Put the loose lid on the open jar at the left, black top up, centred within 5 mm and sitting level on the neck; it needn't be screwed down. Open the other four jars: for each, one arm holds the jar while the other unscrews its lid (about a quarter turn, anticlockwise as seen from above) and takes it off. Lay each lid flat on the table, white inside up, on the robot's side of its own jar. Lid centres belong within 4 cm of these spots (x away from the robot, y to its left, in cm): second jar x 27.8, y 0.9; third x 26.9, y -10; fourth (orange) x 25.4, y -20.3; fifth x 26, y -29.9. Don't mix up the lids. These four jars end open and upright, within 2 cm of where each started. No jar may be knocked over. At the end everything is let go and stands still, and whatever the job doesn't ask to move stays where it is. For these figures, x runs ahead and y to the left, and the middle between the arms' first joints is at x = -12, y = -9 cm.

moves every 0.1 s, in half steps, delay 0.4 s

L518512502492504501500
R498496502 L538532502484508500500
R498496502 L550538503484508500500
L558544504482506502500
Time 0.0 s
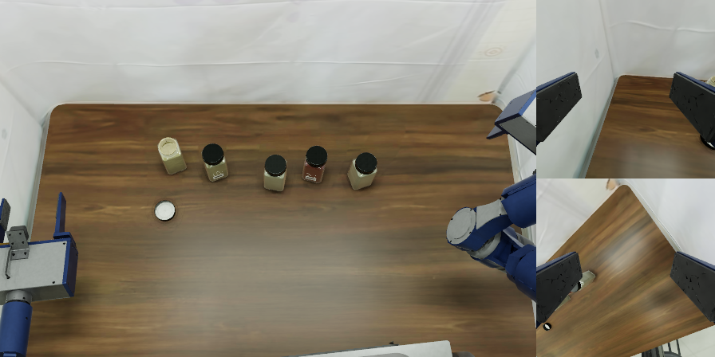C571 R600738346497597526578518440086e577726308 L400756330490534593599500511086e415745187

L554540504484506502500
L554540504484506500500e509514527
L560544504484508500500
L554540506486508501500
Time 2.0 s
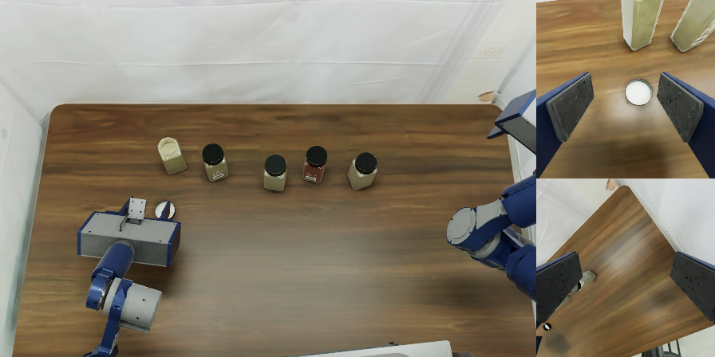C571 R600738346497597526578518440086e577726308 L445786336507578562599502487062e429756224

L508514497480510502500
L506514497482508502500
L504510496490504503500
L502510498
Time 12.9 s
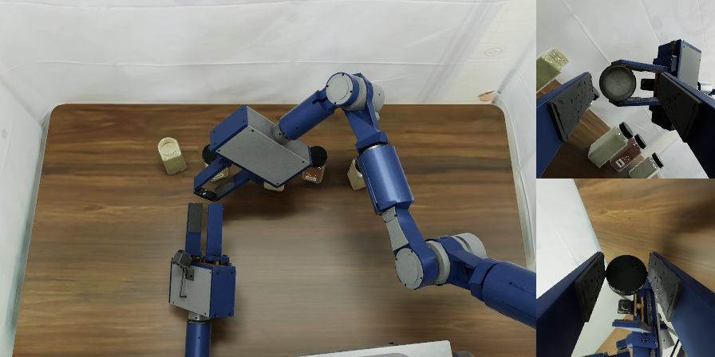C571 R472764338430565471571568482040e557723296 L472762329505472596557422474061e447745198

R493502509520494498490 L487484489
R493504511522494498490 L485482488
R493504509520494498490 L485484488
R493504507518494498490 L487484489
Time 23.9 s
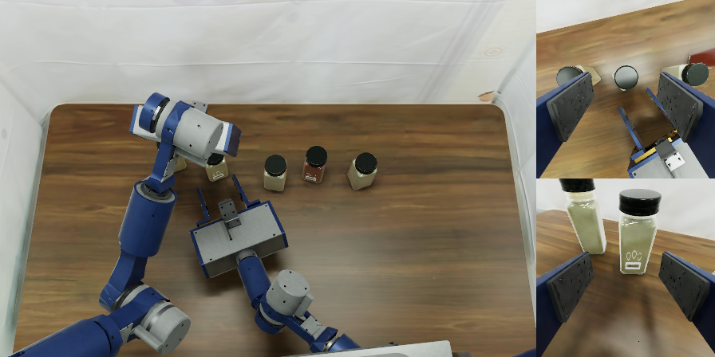C571 R475787346468544584593499536064e560743242 L473760358510596524597495477061e451727284

L502504502493504505500
R500500502502504502500 L502502504
R500500502 L502504504
R500500502502504500500 L502506502
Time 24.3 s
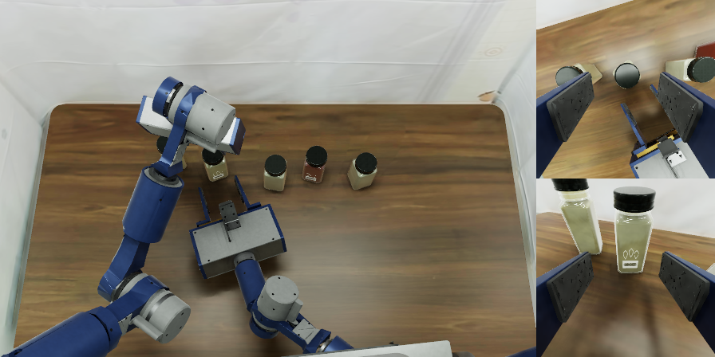C571 R476788346471542586595500532064e559742243 L473761358507598519597498474061e451724287

R502502502502506500500 L502504500
L502504500
R500500502 L502504502
L502504502
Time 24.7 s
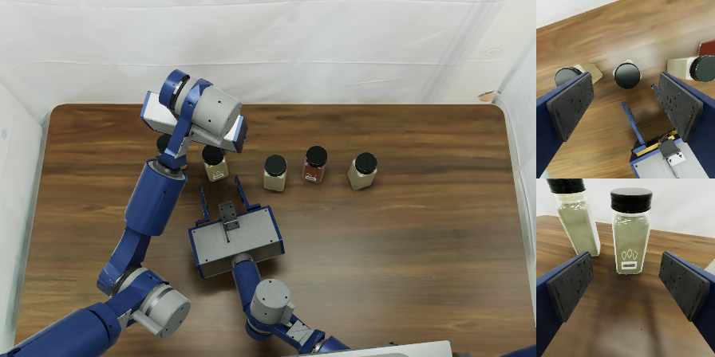C571 R476788347474541587596500529064e558742244 L473762359505599516596500472061e451722288

R502500502 L502504502
L502504502
R500502502
L500504500
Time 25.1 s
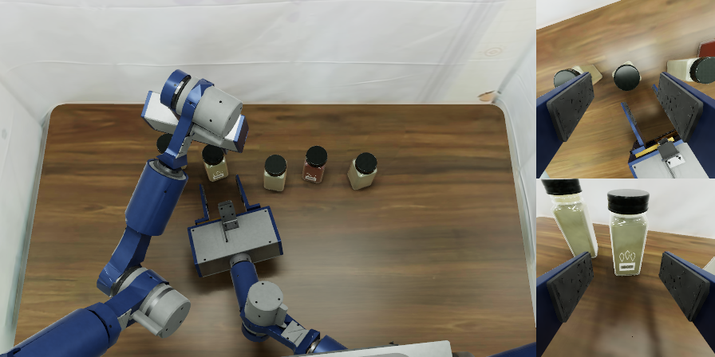C571 R476787347476540588596500527064e557741246 L474762359505599516596500472061e451722288

R500502502 L502504500
L502506500
R500500502 L502506502
R500500502 L502504502
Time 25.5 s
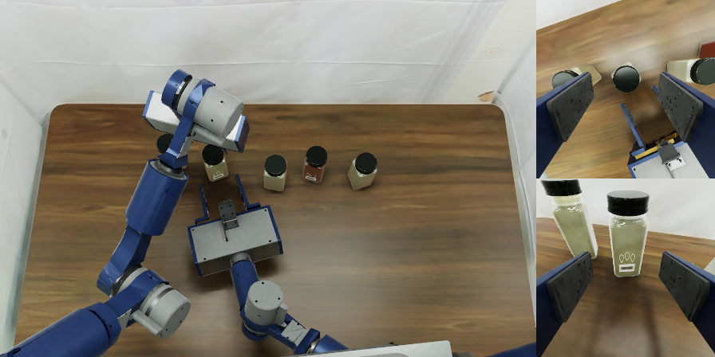C571 R476787348476540588596499527064e557741246 L474763359505599516596500472061e451722288

hold
hold
hold
hold
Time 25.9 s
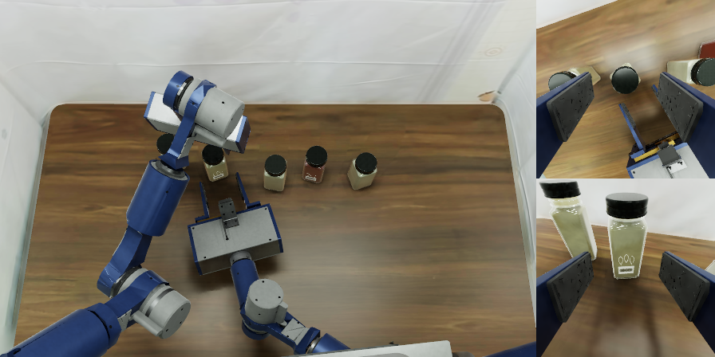C571 R476787348476540589596500527064e557741246 L474764359505599516596500472061e451722288

R497504510 L498510498
R496508518 L498518498
R494508521 L498524496
R494506521 L498524496
R494506521 L498524496
R494508519 L498522498
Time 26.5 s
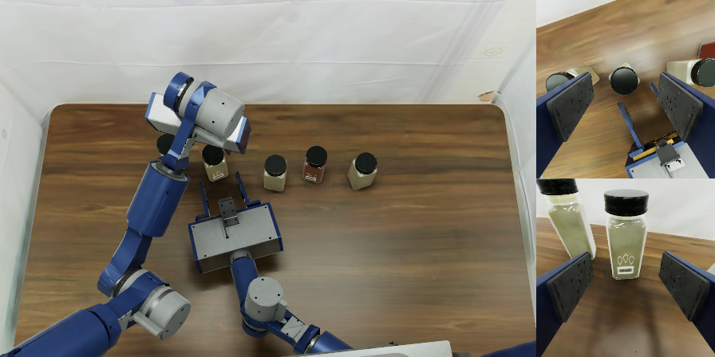C571 R476788350476540588596499527064e556741248 L475765359506599516596499472061e451723288

R494508519 L498522498
R494506521 L498522500
R494506521 L500522502
R494508521 L500522502
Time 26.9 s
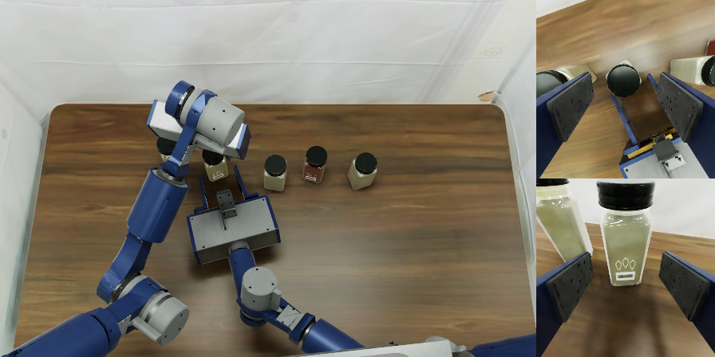C571 R475790354476540588596500527064e555740253 L475770359506599516596499472061e450725286

R496506518 L502518502
R497504514 L500516502
R497502506500500502460 L500508502500498500460
R498498502500500500460 L500502500500500500460
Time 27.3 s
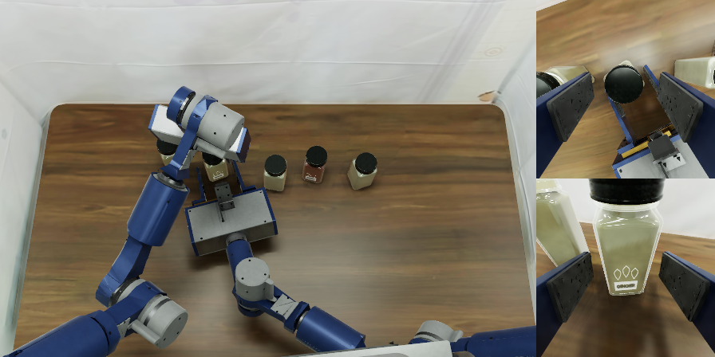C571 R474792358476540588596500527064e553738258 L474775359506599516596499472061e450727285

R500500500500500500460 L500500500500500500460
R500500500500500500460 L500500500500500500460
R500500500500500500460 L500500500500500500460
R500500500500500500460
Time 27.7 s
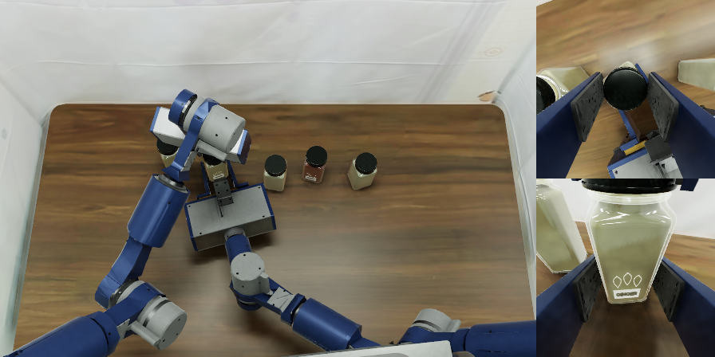C571 R473793360476540588596500527042e552737262 L474777359505599516596499472040e449727285

L498500500500468500490
L498500500500436500490
L498500500500412500490
L500500500500398500490
L500498500500396502490
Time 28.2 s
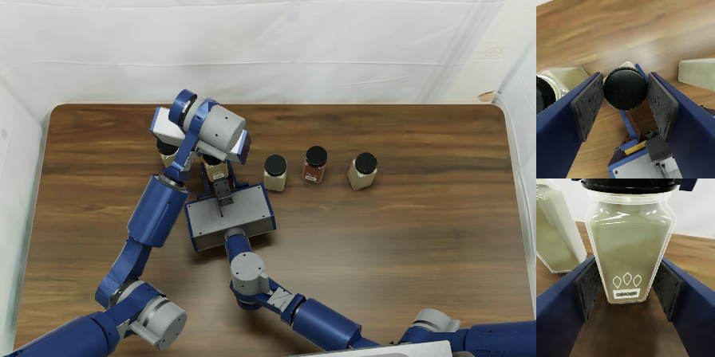C571 R473793360475540588596500527042e552737262 L474777359505599516597499476040e450727284

L500496500500396502490
L502498498500396500490
L502498498500396500490
L500496500500396500490
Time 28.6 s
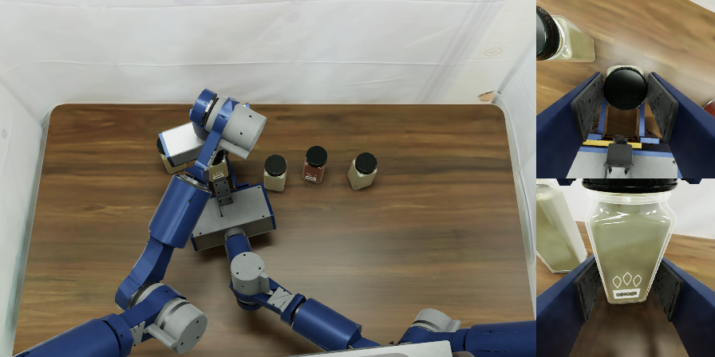C571 R473793360475540588596500527042e552737262 L474777359494599515590499544040e458722283

L500496500500396500490
L500490500500424500490
L500488502500454500490
L500484500500472500490
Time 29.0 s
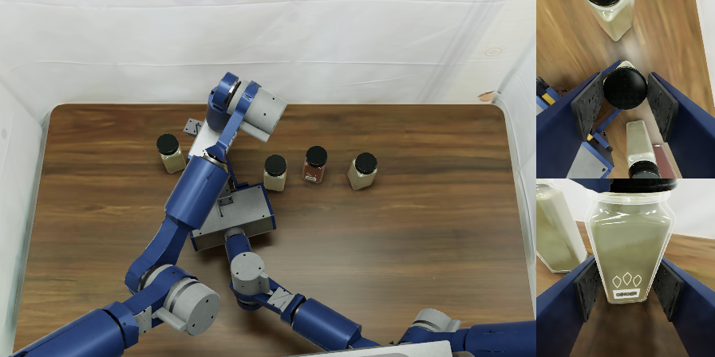C571 R473793360475540588596499527042e552737262 L473777359485599505529499596040e463710288

L500476500500480500490
R500500500500500500524 L502482500500490500490
R500500500500500500524 L502488502
R503494490500500500516 L504490500501500490490
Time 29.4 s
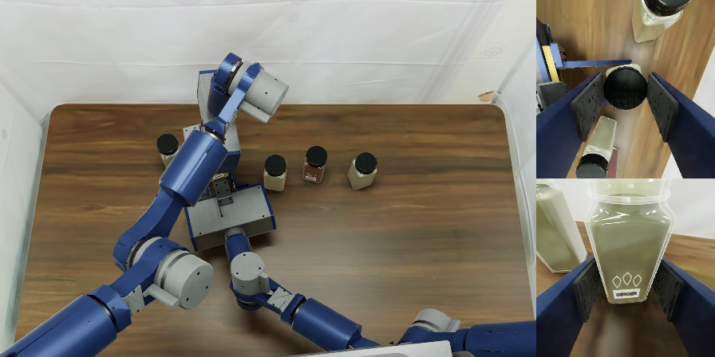C571 R473793360475540588596500527042e552737262 L473776359484599497480500598040e461700294

R504488482 L506492501502500478490
R506486479497500514500 L506496497501500472490
R506488477491500525500 L508496497499502470490
R508490477489500531500 L510496497501502468490
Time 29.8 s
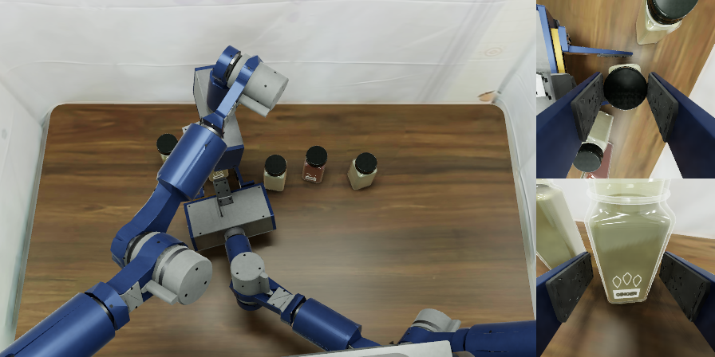C571 R473793360476540588596500527064e553737261 L474773359486599496473500596040e461699294

R508488477489500533500 L508494499501500468490
R508490477488500535500 L508496497501500468490
R508490477488500535500 L510494499501502468490
R510488479488500535500 L510496497501502468490
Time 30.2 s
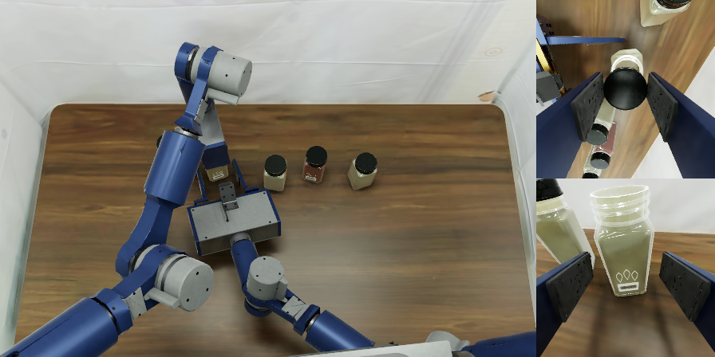C571 R474789356471540587596513526065e557741253 L476771359507600498475504597040e461705292

R510488479488498535500 L508494497501500468490
R510488479488498535500 L509496495501500468490
R510486481489500533500 L510496497503502470490
R510486481488500535500 L509498495501502468490
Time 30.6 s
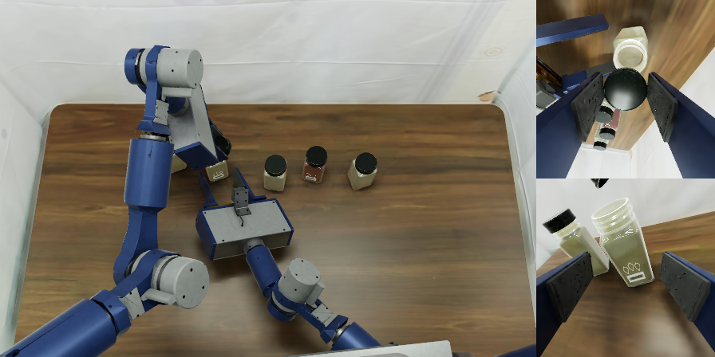C571 R475786351460538583589539524065e565746246 L478769359531595499478509597040e459710290

R510486481490500535500 L509498493501502468490
R512484481490500535500 L507500493501500468490
R514484483488500535500 L507500493501500468490
R513482487489500533500 L505500492501502470490
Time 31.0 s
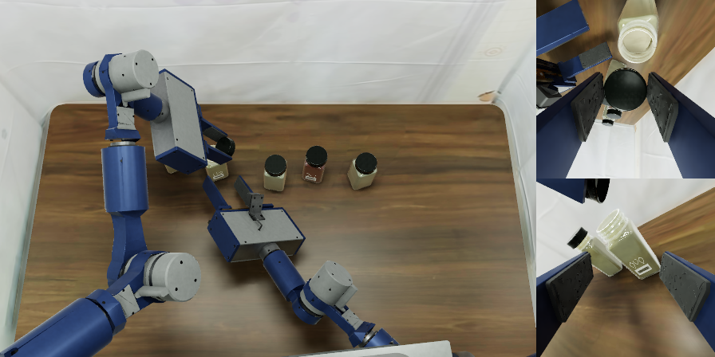C571 R477783347450533580575563520065e574750243 L480768358553585499481512597040e456713290

R513480487489498533500 L505498492501502468490
R513480487488498535500 L505500490501502468490
R513480489488500535500 L503500490501500468490
R513480493489500533500 L501500492501500470490
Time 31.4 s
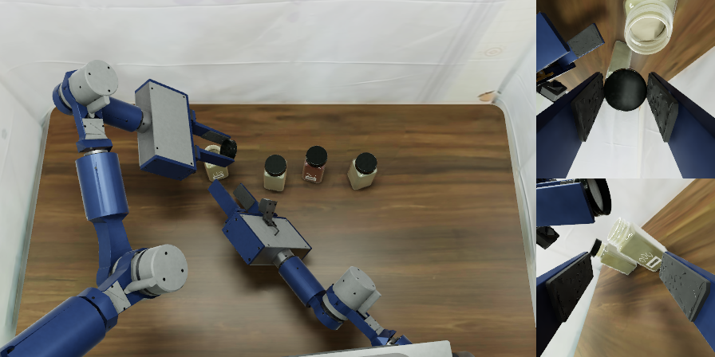C571 R479780344443526578558580515065e581752240 L481768357569572500485515598040e452716290

R512480497491500531500 L501500492501502472490
R510486499494500521500 L501500494502500482490
R508488499494500519500 L498498496502500482490
R508486501494500521500 L501498494500502480490
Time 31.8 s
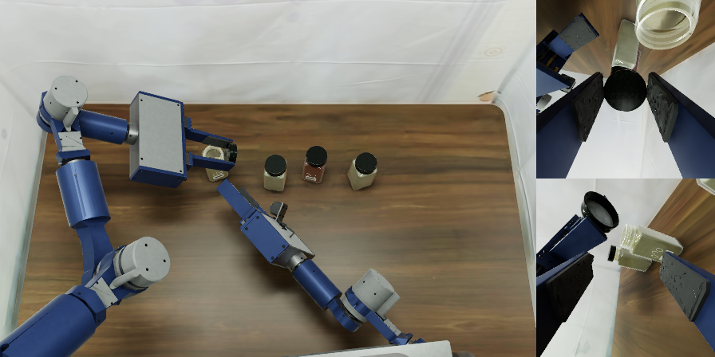C571 R482775341437516575532595506065e588753238 L483768354586551499491517598040e445720291

R508486501494500521500 L498500496500500480490
R506492501495500514500 L500500498501500488490
R504494504495500510500 L498498498501500492490
R504490504497500512500 L498496496501500488490
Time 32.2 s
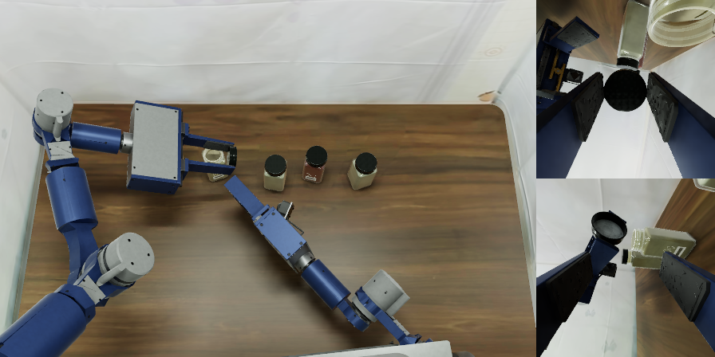C571 R484770341434508575514599501065e591754238 L483768352593537498495517598040e439722291

R506490505497500514500 L498496496501500488490
R506492505497500512500 L498498498501500490490
R504494504497500508500 L500498498501500492490
R503490508 L501492494
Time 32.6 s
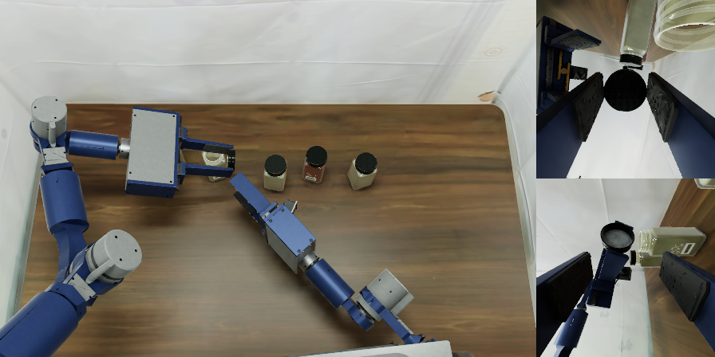C571 R486769341434505575504600497065e592754238 L483768352596529498497517598040e435723291

R505486513 L499486490
R505486515 L499486488
R505484515 L501486486
R503490508 L501492492
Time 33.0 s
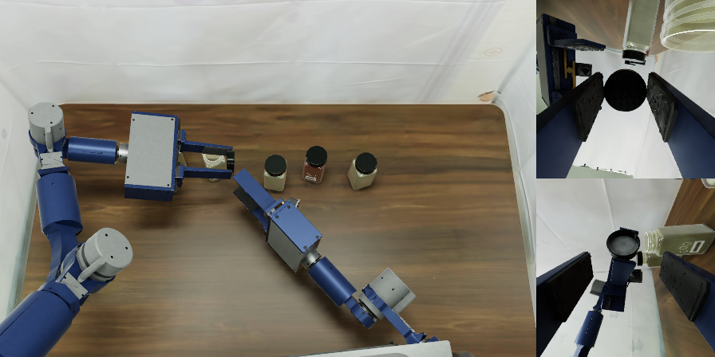C571 R487767342434501575496600495065e593754239 L483767351598521498498516599040e432724292

hold
hold
hold
R493496509
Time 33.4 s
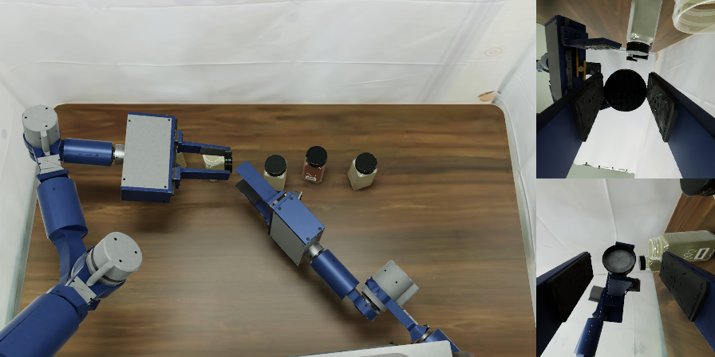C571 R488765345434501575496600494065e595755241 L482764349598521499498516599040e436724290

R488492519
R486488523
R486492519
R488496517
R491500513
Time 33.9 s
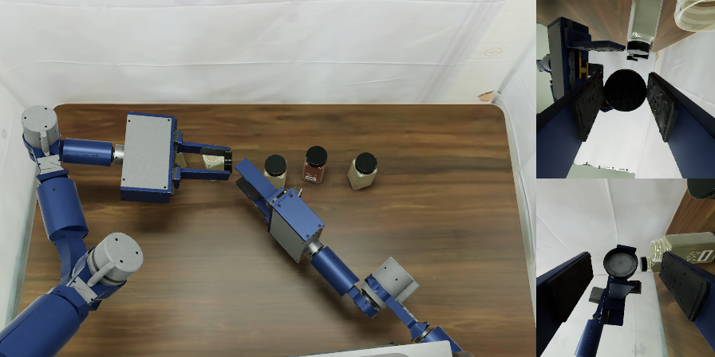C571 R487763347434501575496600495065e594755243 L482764349598521499498515599040e436725290

R491500509
R495500506500500500460
R498498502500500500460
R500500500500500500460
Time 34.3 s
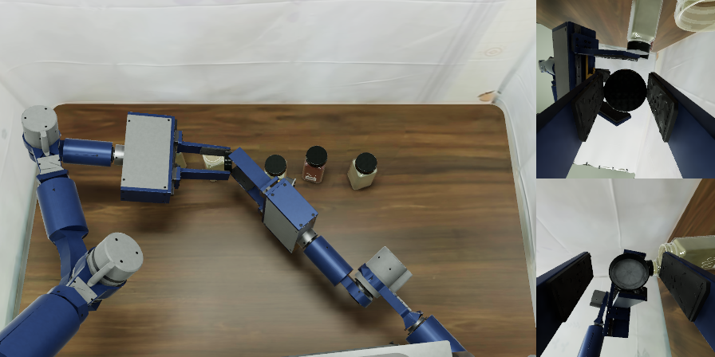C571 R484762350434501575496600495065e592755247 L482764349598521499498515599040e436725290

R500500500500500500460
R500500500500500500460
R500500500500500500460
L500500500500500500517
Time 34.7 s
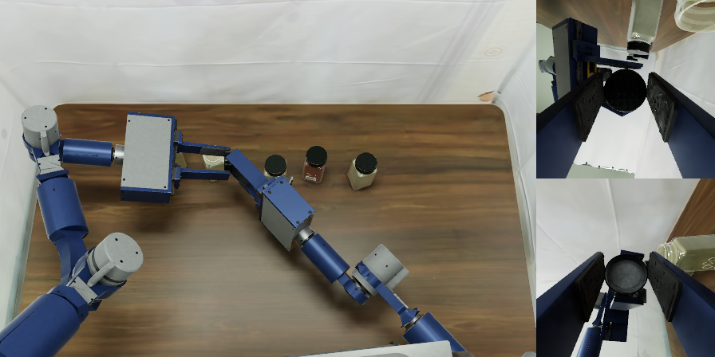C571 R483763351434501575496600494040e591755248 L482764349598521499498516599040e436725290

L500500500498500500517
R506508497501498486490 L492498499500500500512
R513516491503498474490 L484496500
R507520489503498468490 L482498500
R499524488504496464490 L484498500
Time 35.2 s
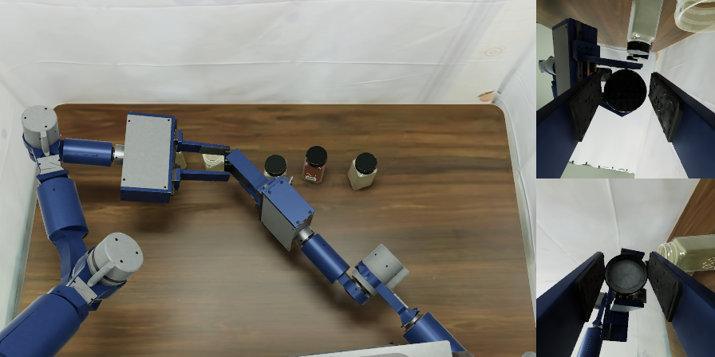C571 R483763351434501575496600494040e592755248 L482764349598521499498516599051e436725290

R497522488506496464490 L484498498
R495524487504496464490 L484498496
R493524487504496464490 L484500496509504509507
R493520489504498464490 L484502496518508518507
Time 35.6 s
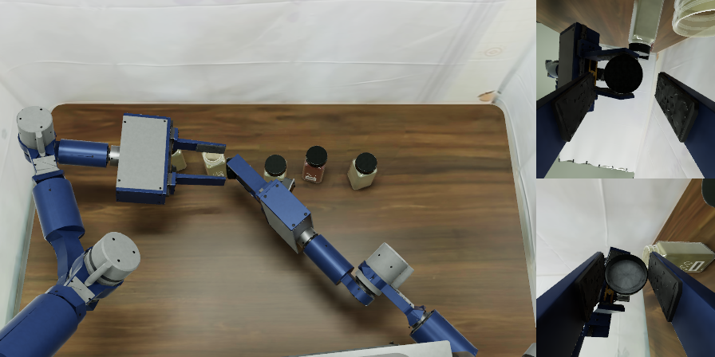C571 R484766349434513574515599495040e595755251 L480764349598521499498516599058e435725290

R493522489504498462490 L484502496524510523500
R491520489504496464490 L486502497526510523500
R491522489504496466490 L486502497526510523500
R491522489504498464490 L486502495526510525500
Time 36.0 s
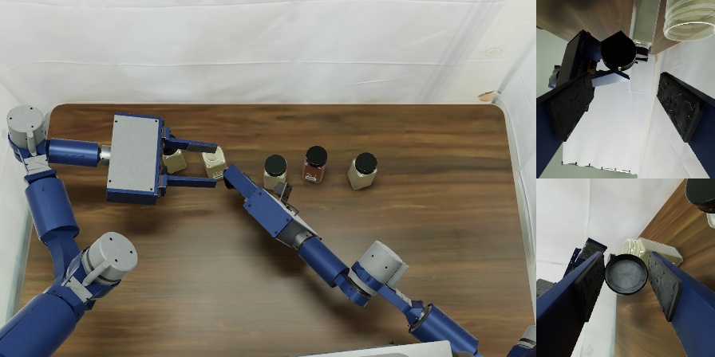C571 R484772347437529572541591499040e596754256 L476764348597525498499512599063e434725290

R493522489504498464490 L486502495528512525500
R491520489504496464490 L486502495528512525500
R491522489504496464490 L486504495528510525500
R491520489504498464490 L488504495526510523500
